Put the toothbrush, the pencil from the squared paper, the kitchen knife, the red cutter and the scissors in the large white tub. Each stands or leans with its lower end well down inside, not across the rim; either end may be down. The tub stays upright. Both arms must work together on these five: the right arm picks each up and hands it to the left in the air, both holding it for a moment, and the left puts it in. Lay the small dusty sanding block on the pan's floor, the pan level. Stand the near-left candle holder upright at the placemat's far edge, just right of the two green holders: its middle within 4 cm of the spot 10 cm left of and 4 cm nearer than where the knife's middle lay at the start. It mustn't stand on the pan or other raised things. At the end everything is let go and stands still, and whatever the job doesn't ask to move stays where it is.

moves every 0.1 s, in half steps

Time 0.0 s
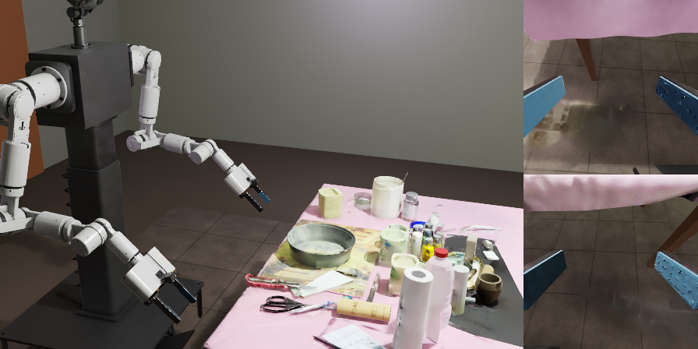C520 R446735603571567478469502405094e323682640 L502740800567570477471496404094e385682844 E500539

R493494492501502502500 L499496492 B500500501
R484490484503504503500 L503486482499502498500
R482490483503504503500 L502482480
R479490481501504504500 L502484480497502499500
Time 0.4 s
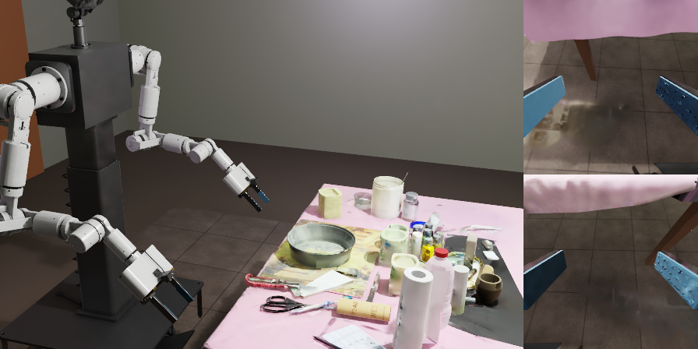C520 R443732600569569478467502406094e323682639 L501738797567570477470497405094e384682843 E500539

R481488481501504504500 L502484480497504499500
R481490481503504503500 L503482482
R482488483503504503500 L502484480499502498500
R488492487 L504488486
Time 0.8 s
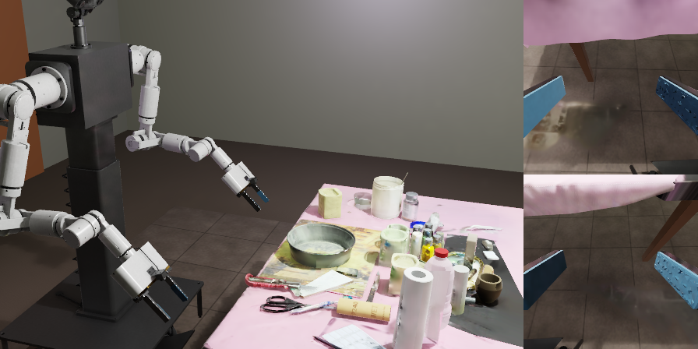C520 R440729597567571477465503407094e322682637 L500736793566570475467497406094e385682842 E500539

R488494487501504502500 L504488486497502499500
R483490485503506503500 L503484482
R482488483503504503500 L503484482500502500500
R481490481501504504500 L502484480500504500500
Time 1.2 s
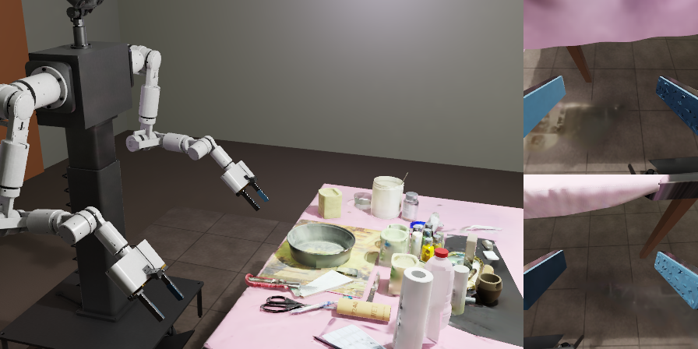C520 R436727594565572476461504408094e322681636 L500734790566571473465497406094e386682841 E500539

R481490481501504504500 L502482480
R482488483503504503500 L502482480497502499500
R482488483503504503500 L502484480
R488494487 L505488488499502498500
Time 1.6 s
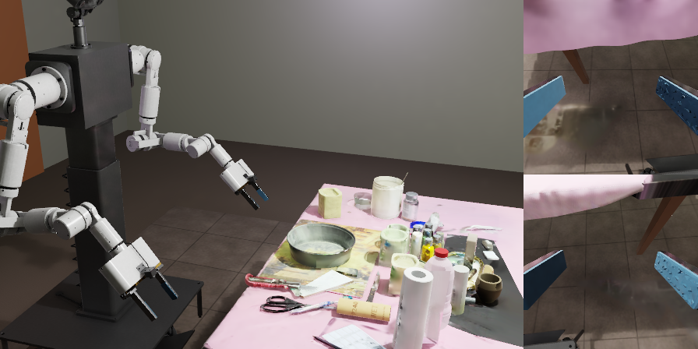C520 R433724590562574476459505409094e321681633 L499732786565571472463497407094e387682840 E500539

R488492487501504502500 L504488486
R484490482503504503500 L503484482497502499500
R481488481503504503500 L502482479e509500501
R482488483503504503500 L502484480499502498500
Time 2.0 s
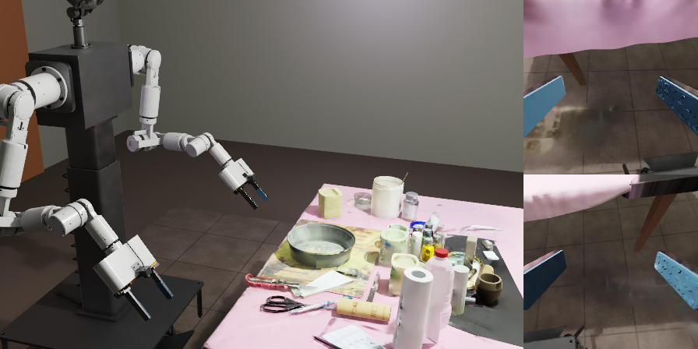C520 R429722587560576475456506411094e321681631 L499729782565570470461496408094e388682839 E500539

R482488483503504503500 L503484482499504498500
R483488480501504504500 L502484480
R484488482501504504500 L504482480499502498500
R488492487 L504486486
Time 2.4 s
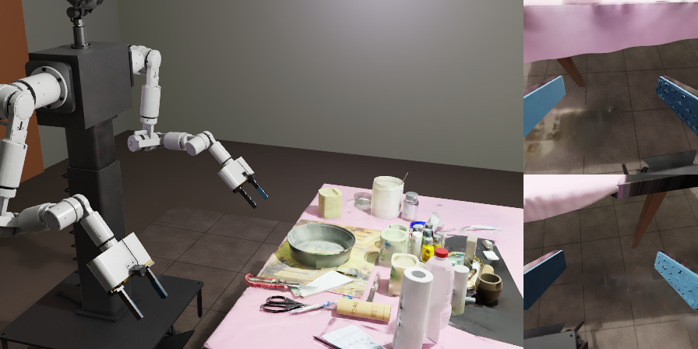C520 R426719583557578475453506412094e322680628 L498727779564570469459497409094e389682838 E500539

R488492487503504501500 L504486486497502499500
R483490485503504503500 L503486482
R482488483503504503500 L502484480499502498500
R484486482503504503500 L502482480499504498500
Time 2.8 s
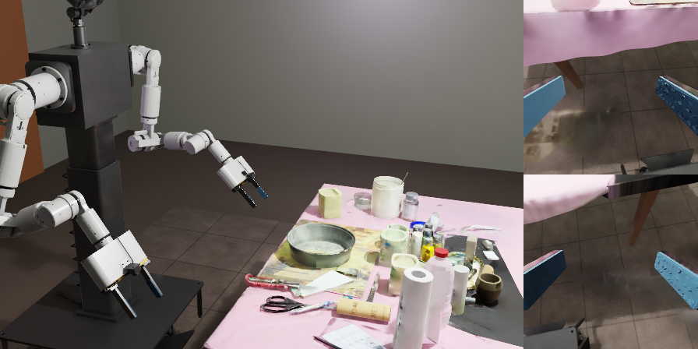C520 R423716580555580475450507414094e322679625 L498725775564570468457498410094e390682837 E500539

R482488483501504504500 L502482480e514492504
R481488481501504502500 L502482480497502499500
R483486480503504503500 L503482482
R488490487 L504488486
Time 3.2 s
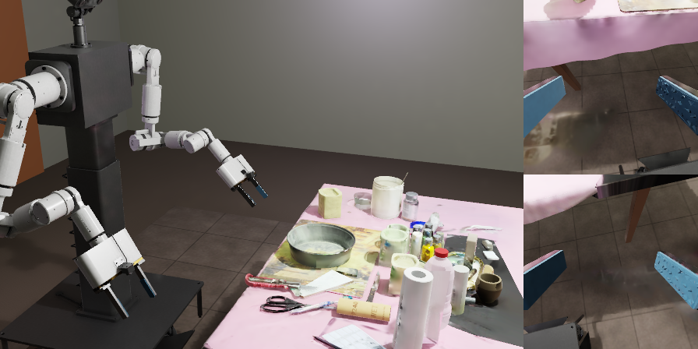C520 R419714577553581474447507415094e321677621 L497722771563570466455497411094e392681837 E500539

R488490487501504502500 L504486486499502498500
R483488485501504502500 L503482482
R482484483503504503500e489482472 L502480480497504499500
R482486483503504503500 L502482480e515494502
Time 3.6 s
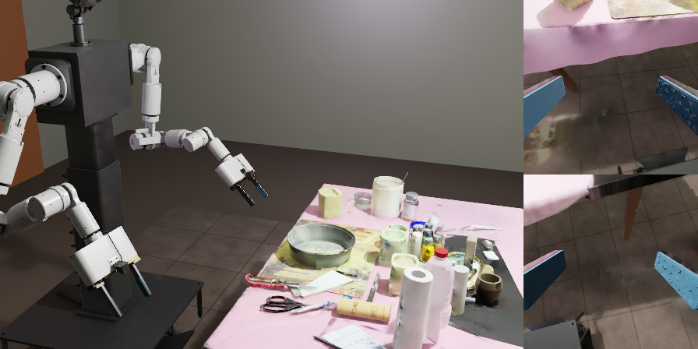C520 R416711574550583474445508417094e319674616 L497720767563569464453497412094e393680835 E500539

R482486483501504504500 L502482480498502501500
R481486481501504504500 L502480480499504498500
R483484480503504503500e474468439 L504478480
R489490487e468466432 L504486486
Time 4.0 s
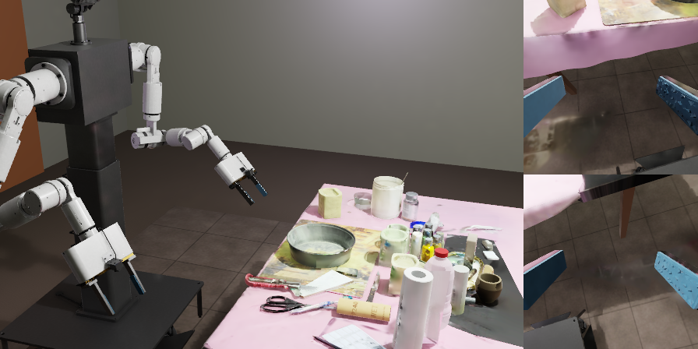C520 R413708570548584474442508419094e316669608 L496717764562569463451498413094e395679835 E500539

R485490486499500503500 L503486484498502501500
R483488485501504504500 L503484482e519502500
R483486480503506503500e492484467 L502482480499502498500e519502500
R484486482e490482468 L502482480499504498500
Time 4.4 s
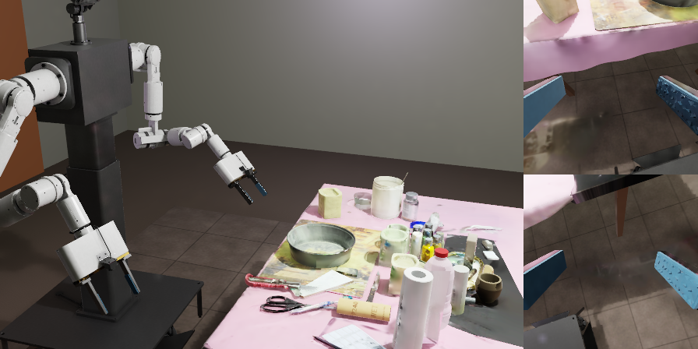C520 R410705567546585474439508421094e314665601 L496715760561569462449498414094e397678834 E500539

R482486483501502504500 L502482480
R482486483503504503500 L502482480497502499500
R484484482503504503500 L502480479
R488490487 L504484486499502498500
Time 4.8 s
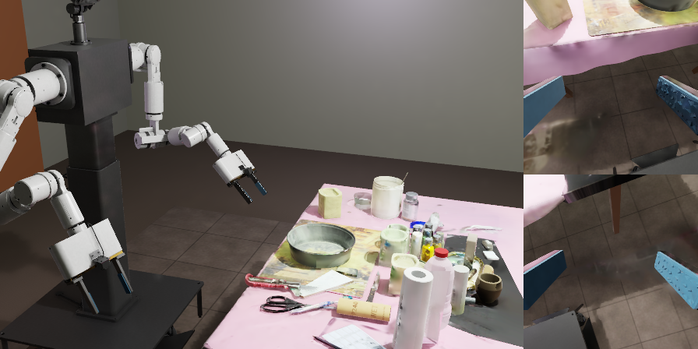C520 R406702564543587474437508423094e313663598 L495713756560569460447498415094e399678832 E500539

R488490487501504502500 L504486486e518502503
R484486484501504502500 L502484480497502499500e521500500
R484486482503504503500 L502482480497504499500
R484486482503504503500 L502482480
